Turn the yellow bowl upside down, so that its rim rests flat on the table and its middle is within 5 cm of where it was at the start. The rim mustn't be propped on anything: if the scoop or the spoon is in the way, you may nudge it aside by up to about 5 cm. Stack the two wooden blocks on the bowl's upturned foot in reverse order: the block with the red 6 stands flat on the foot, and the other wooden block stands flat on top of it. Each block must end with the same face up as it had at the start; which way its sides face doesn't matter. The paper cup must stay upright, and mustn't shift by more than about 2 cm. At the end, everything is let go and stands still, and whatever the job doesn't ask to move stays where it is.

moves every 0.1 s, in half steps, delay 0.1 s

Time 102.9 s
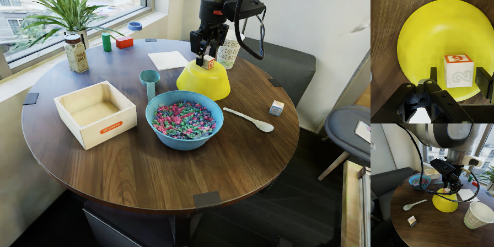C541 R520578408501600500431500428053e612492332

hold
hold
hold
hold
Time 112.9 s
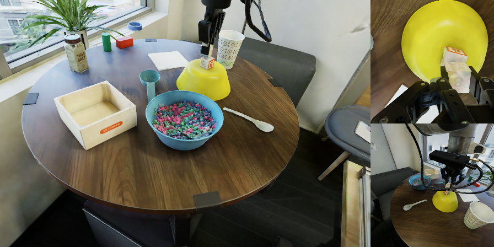C541 R520568407500600501457501410029e614491331

R507482499
R509488495
R505492493
R503498493
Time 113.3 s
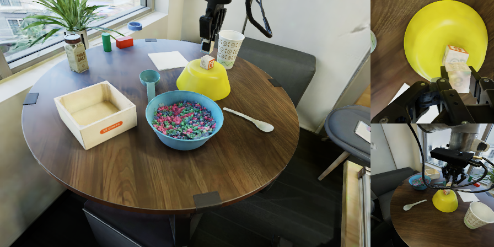C541 R521566408500600500456500410029e614491332

R502500494
R503500497
hold
hold
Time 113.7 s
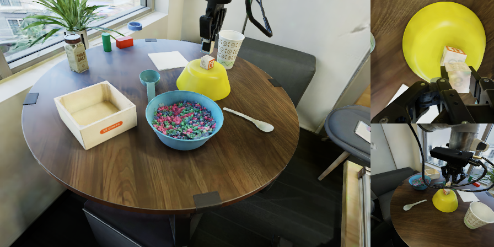C541 R521565407500600499456499410029e614491332

hold
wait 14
R497512497
R497524492
R494528493
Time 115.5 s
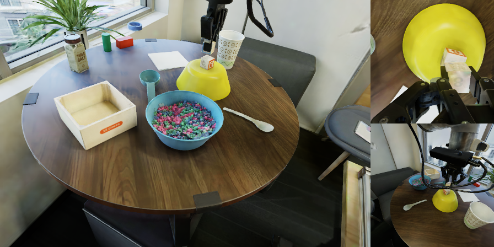C541 R522566407501600498456499410029e615490332

R492528494
R489520500
R488514502
R488508502505500504524
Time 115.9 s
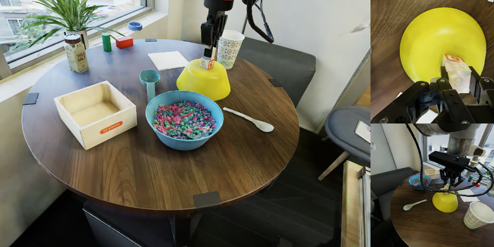C541 R522569406501600498456499410029e615490331

R488508502506500502524
R488508502504500502524
R488506502504500502517
R490504502504500502509
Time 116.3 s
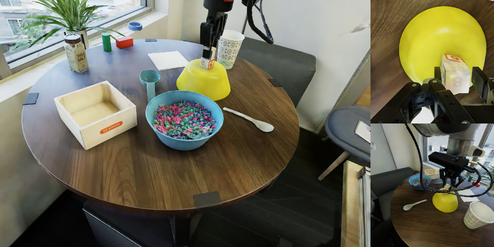C541 R522570405501600498457499410052e615490331

R494502504
R498502506
R500500504
hold
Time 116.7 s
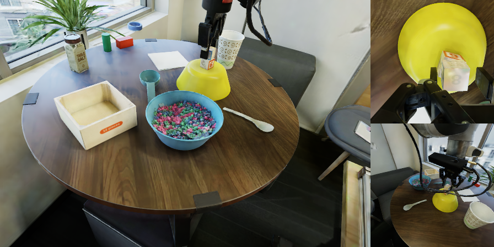C541 R521570406500600499457500410053e614490331

hold
hold
hold
R499474502500500500513
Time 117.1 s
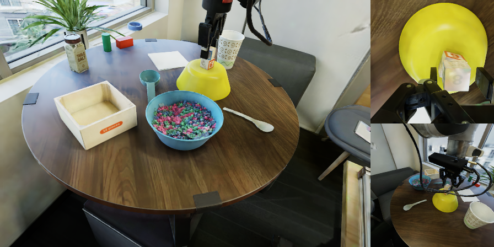C541 R521570406500600500456500410053e615490331

R499450502500500500513
R500406500500500500528
R503370497498500499520
R508392497497500497517
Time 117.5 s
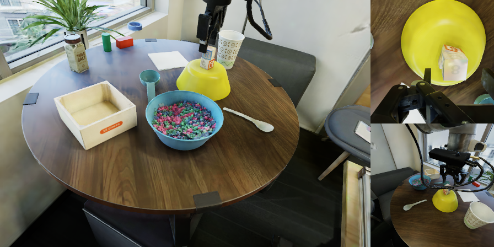C541 R520562406499600501457501410073e615490331

R510430498497500497510
R511472500
R510496502496500494500
R508502501496500494500
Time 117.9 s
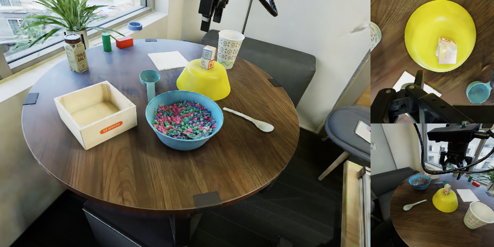C541 R520553406498600502457501410084e616489331

R508502501496500494500
R505500504
R500500504
R497498503
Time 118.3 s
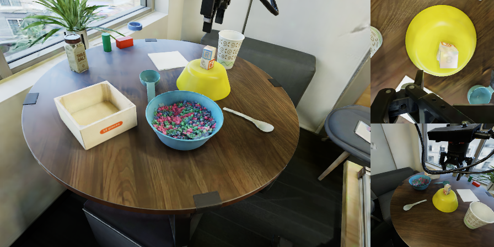C541 R521553406500600500456500410084e616490331

R496498500
R496498498
hold
hold
